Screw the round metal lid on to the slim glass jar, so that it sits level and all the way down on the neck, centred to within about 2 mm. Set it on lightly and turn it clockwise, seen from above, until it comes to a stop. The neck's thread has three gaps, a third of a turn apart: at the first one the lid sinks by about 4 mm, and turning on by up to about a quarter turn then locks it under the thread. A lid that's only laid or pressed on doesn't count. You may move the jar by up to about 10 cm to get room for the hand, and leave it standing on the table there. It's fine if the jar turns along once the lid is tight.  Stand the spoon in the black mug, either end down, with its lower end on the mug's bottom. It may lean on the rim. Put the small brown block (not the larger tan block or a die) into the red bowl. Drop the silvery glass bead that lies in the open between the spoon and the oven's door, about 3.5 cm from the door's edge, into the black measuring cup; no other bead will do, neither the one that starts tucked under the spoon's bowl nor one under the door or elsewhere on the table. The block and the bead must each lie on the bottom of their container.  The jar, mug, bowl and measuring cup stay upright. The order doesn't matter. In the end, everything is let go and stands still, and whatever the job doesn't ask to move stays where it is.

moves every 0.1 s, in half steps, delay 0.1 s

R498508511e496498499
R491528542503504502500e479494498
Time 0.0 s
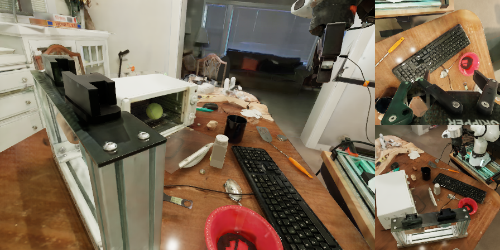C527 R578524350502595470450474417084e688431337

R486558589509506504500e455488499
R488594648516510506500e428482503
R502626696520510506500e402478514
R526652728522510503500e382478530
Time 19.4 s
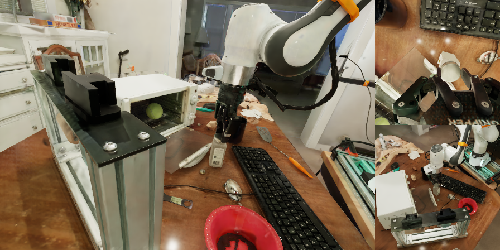C527 R537574375499600501518501402043e628436357

R506512492
R506512492
R506512492
R506512492
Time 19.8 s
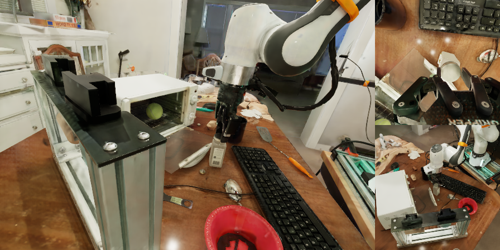C527 R537574375499600501516501401043e628436357

R506512492
R506512492
R506512492
R506512492
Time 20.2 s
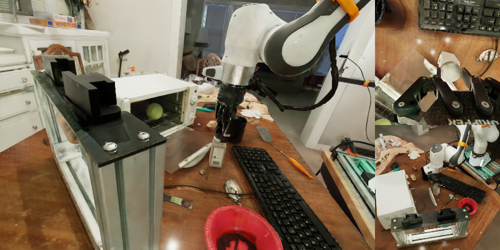C527 R537574375499600501516501401043e628436357

R507510493498516499490
R507508493498534499490
R507508493498564499490
R507508493498588499490
R507508493498604499490
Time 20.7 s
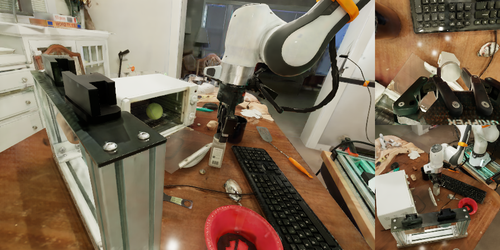C527 R536574375499600501494500400043e628436357

R507508493498610499490
R508508496498614499490
R508508496498614499490
R507508497498616499490
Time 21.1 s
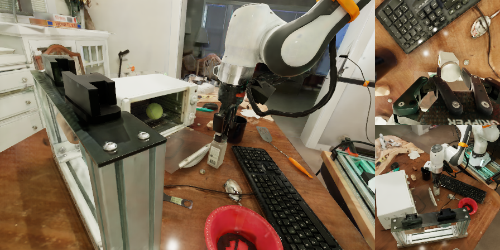C527 R536574374499600501441500419043e627436355

R508508496498616499490
R508508496498616499490
R508508496498616499490
R509500497498580496490
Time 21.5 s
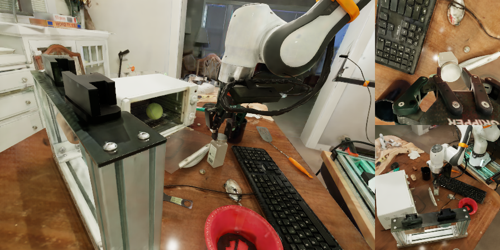C527 R536574374499600501405499468043e627436354

R509490497498546496490
R509472497498520496490
R511456495498510496490
R509456494
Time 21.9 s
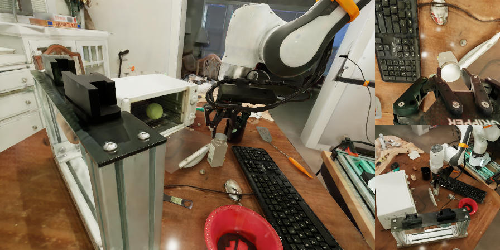C527 R536574375499600501400499493043e627436353

R509460494
R509468494
R511474495
R511478495
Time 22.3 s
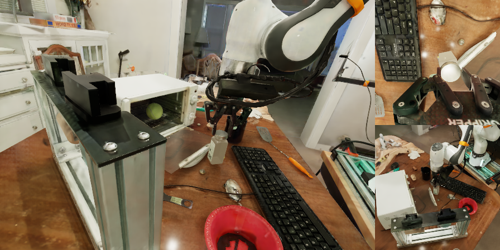C527 R536571374498600501400498495043e629435353

R507480497
R504486498
R500492500
hold
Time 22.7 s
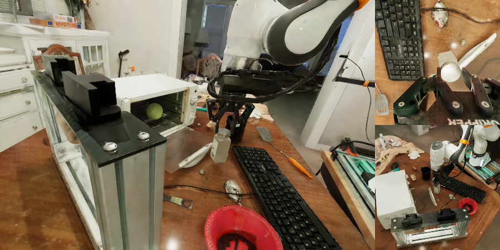C527 R537569374500600501400500495043e631434353

R497502501
R496504502
R496504502
R496504502
R497504501
R497504501
R497504501
R497504501
R497504501
hold
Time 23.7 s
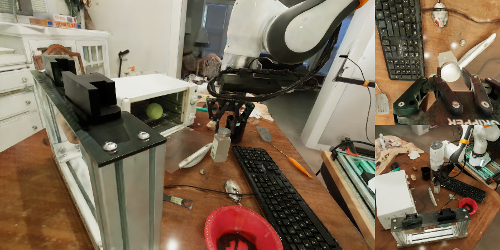C527 R537568374500600500400500495043e631434353

hold
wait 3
R500512500
R500522500
R500522500
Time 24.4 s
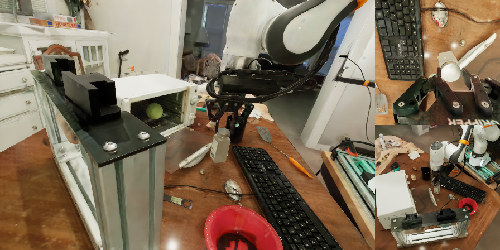C527 R537569374501600500400501495043e630435353

R499524502
R494524501
R492516502
R491518503
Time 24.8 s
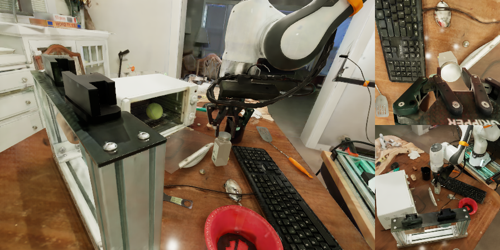C527 R538572374503600500400503495043e628435353

R491518503501500506490
R491518503501500506490
R492514502501534506490
R492510502501570506490
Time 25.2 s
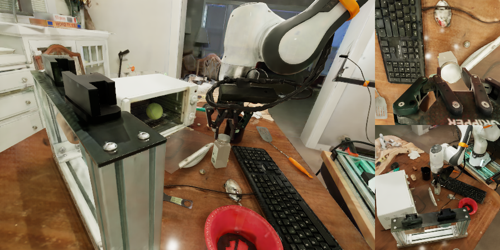C527 R538574374503600500400503496043e627436353

R492510502504598505490
R493510500504612505490
R493510500505618503490
R494510501503620502490
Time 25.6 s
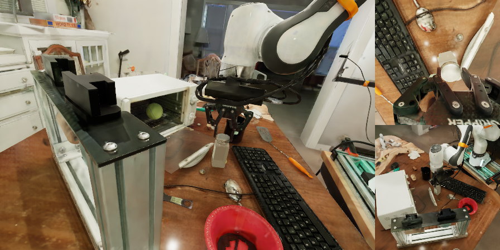C527 R537574374502600500408502540043e627436353

R494510501503622502490
R496510502503622502490
R497506501503588502490
R497500501502552504490
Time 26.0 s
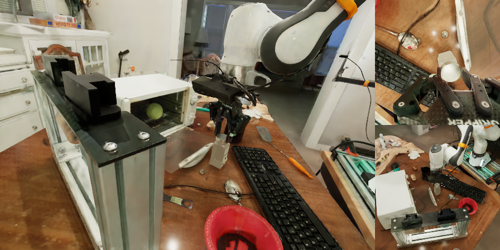C527 R537574374502600500445501584043e626436351

R497500501501528503490
R499500502501516503490
R499500502502510504490
R499500502503508502490
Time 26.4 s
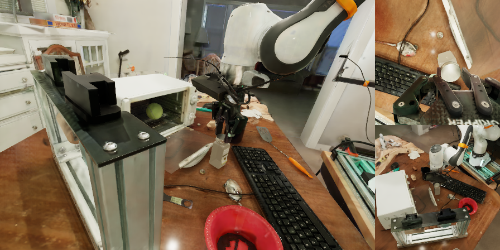C527 R537574374502600499458501591043e626436351

R498500499503508502490
R498500499503506502490
hold
hold
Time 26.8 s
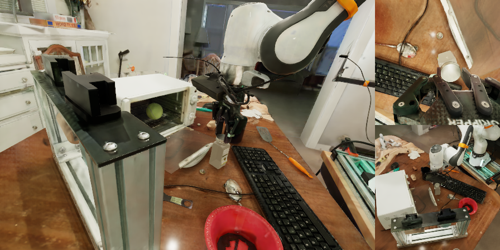C527 R537574374502600499460501592043e626436351

R501500506
R503502507
R504502505
R504502501
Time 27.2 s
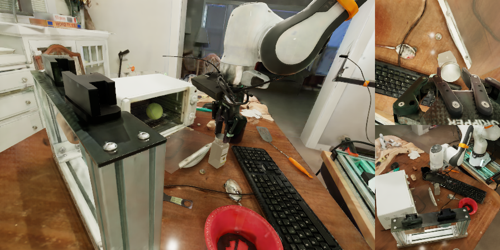C527 R536574374501600500461500592043e626436351

hold
hold
hold
hold
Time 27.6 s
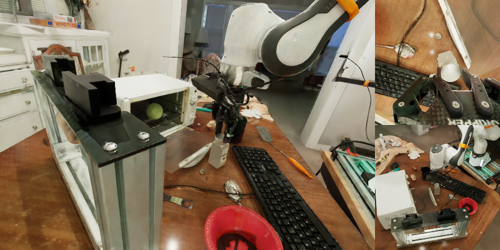C527 R536574374501600501461500592043e626436351

hold
R504500501
R504500501498500499524
R504500501498500499524
R503500499498500499524
R503500499498500499517
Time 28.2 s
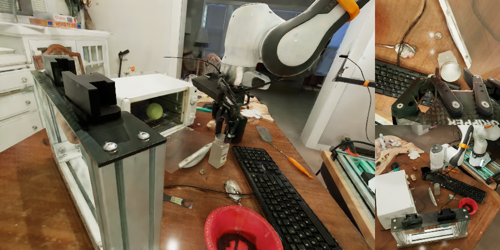C527 R537575374501600501461500592054e627436351

R500498500499500502508
hold
hold
hold
hold
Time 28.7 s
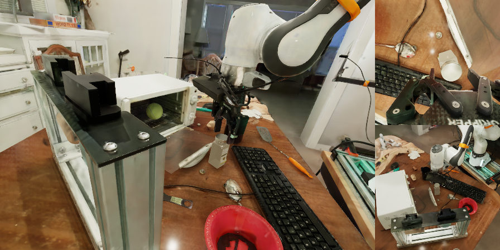C527 R537574374501600501461500592067e627436351

hold
hold
hold
R498506499
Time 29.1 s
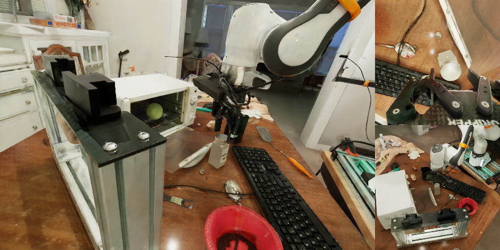C527 R537574375501600501461499592067e627436351

R498512499
R498518499
R497516498
R497514498498458499500
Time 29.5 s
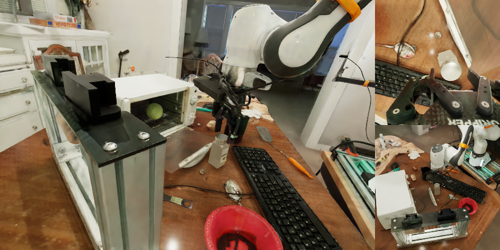C527 R537575375500600501461499592067e627436351

R494512498498416499500
R494512498498384499500
R494512501501370498500
R495512504501364498500
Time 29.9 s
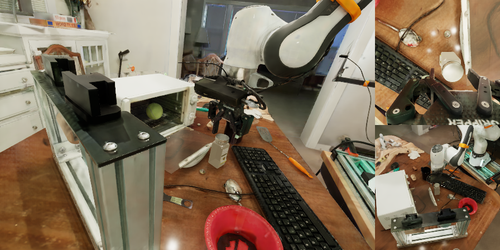C527 R537575374500600500428500570067e627436352

R495510504503360499500
R496510507503358499500
R496510507503356499500
R497510505504356498500
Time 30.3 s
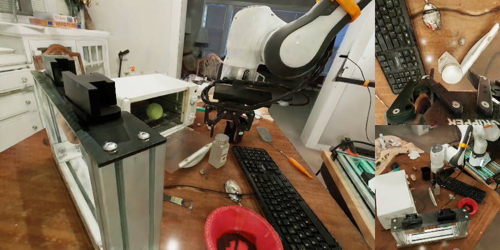C527 R537575373499600499400499506067e627436353

R497510505504356498500
R497510505504358498500
R497510505503358499500
R496510507503358499500
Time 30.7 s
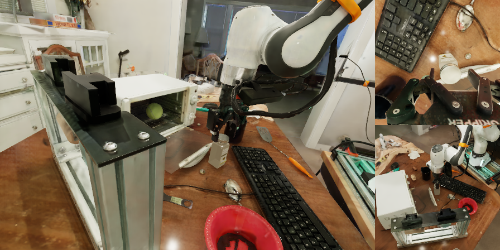C527 R538575373499600499421499438067e628436355

R497512508503356499500
R497512508503356499500
R497512505503356499500
R495512504503398499500
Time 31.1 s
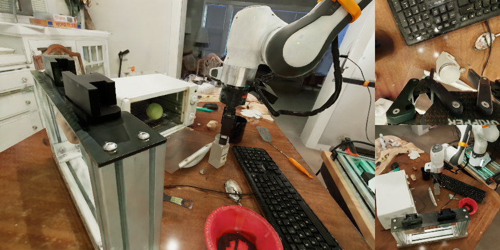C527 R538575373499600499483498402067e628436356

R495512504503440499500
R495512504503472499500
R495512504504486498500
R494512506504490498500
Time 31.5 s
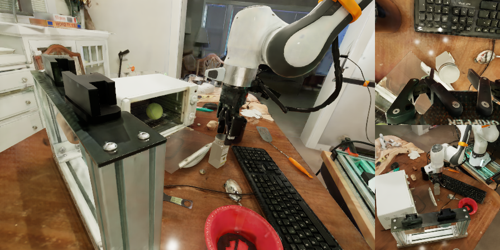C527 R538575374499600499514499401067e628436357

R494512506503492499500
R492510504
R492508504
R493504503
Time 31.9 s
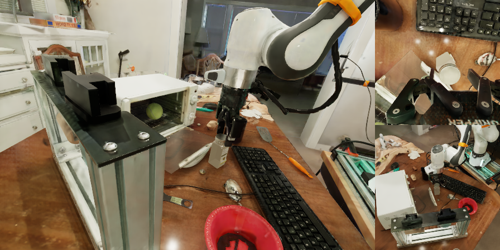C527 R538576374499600500518500402067e628436357

R492500502
R493498500
R496496499
hold
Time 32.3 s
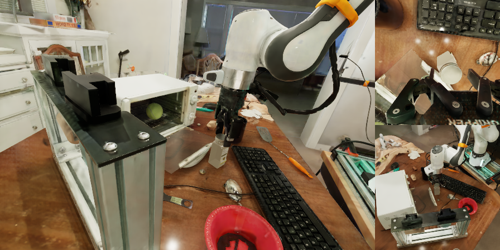C527 R538577374499600500518500402067e627437358

hold
hold
hold
R503500499
R500500500
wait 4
R501500498499502497479
R501500498499502497479
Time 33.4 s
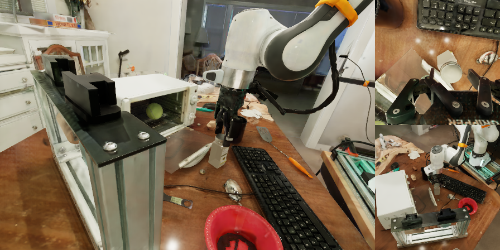C527 R537577374499600500518500402066e627437358

R503500499499502497481
R503500499501502498491
hold
hold
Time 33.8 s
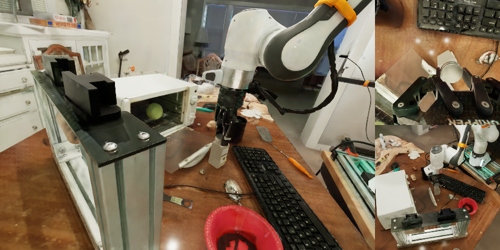C527 R537577374499600500518500402045e627437358

hold
hold
hold
hold
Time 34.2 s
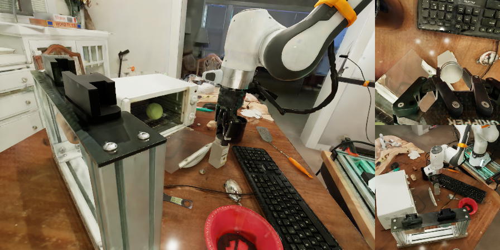C527 R537577374500600500517500402045e627437358

hold
R501500498500516500500
R501502498500534500500
R501502498500564500500
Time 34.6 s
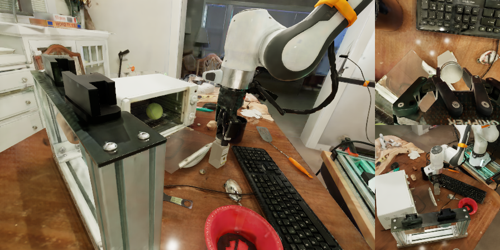C527 R537577374500600500513500401045e627437358

R500502500500588500500
R500500500499604502500
R499500497499612502500
R499500497499616502500
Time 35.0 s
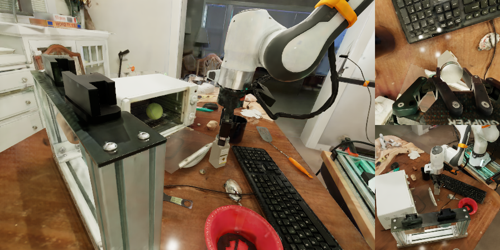C527 R537577374500600501470501405045e626437357

R498500496496618502500
R499498494496618502500
R499498494496618502500
R499498494496618502500
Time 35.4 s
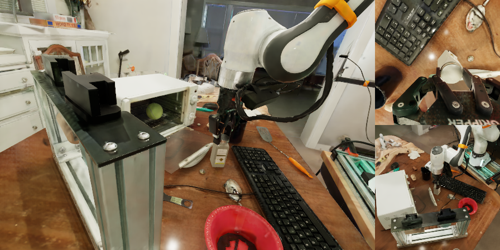C527 R537577375500600502421502438045e626437355

R499498494496618502500
R499498494496618502500
R499498494496620502500
R499498494496584502500
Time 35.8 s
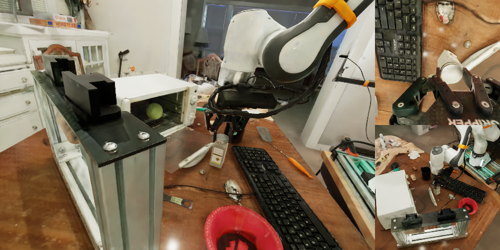C527 R537577375501600502400501494046e625437354

R499498494496550502500
R501498496497524501500
R501498496496512499500
R501498496494506501521
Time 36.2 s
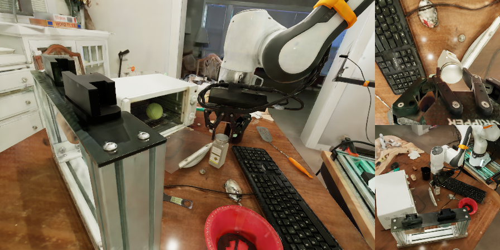C527 R537577375501600502402500521046e625437353

R501498496494504501521
R501498496497502501519
R501498496497500501510
hold
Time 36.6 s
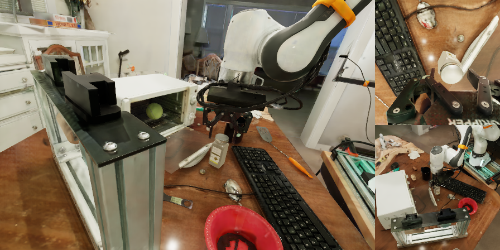C527 R536577374500600501403500524066e625437353

hold
hold
hold
hold
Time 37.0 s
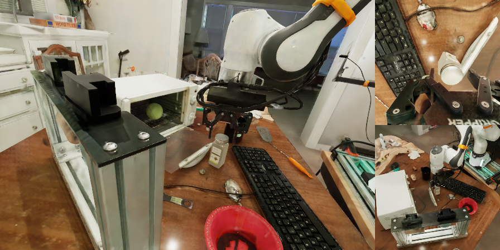C527 R536577374500600500403500524067e625437353

hold
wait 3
R502496501
hold
hold
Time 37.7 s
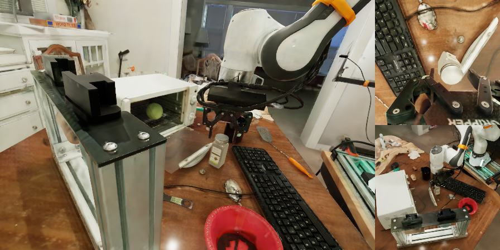C527 R536577374500600500403500523067e625437353

hold
hold
hold
hold
R501502503
R499502504
R499502504
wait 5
R497502501500500500460
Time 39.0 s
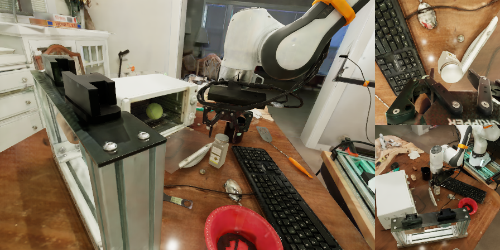C527 R537576374500600500403500523067e626437353

R498502499500500500460
R498502499500500500460
R498502499500500500460
R498502499500500500460
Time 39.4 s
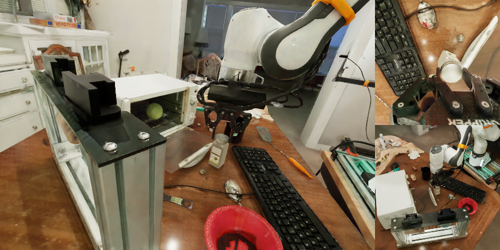C527 R537576375500600500403500523045e626437353

R498502499500500500460
R498502499500500500460
R498502499500500500460
hold
